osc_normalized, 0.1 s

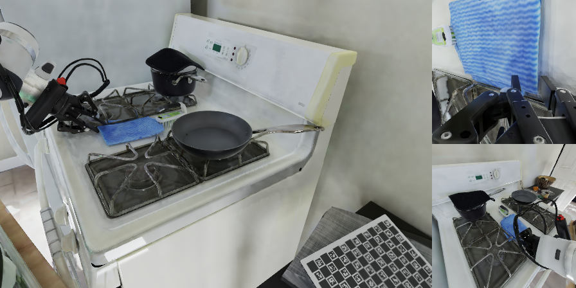R 393 249 23, 65 -29 -70, -65 27 -71, 29. Camera 67 -472 415, 66 53 -53, 65 -76 3

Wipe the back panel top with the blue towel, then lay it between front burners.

[0.013, -0.004, 0.002, -0.013, -0.033, -0.005, 0.33]
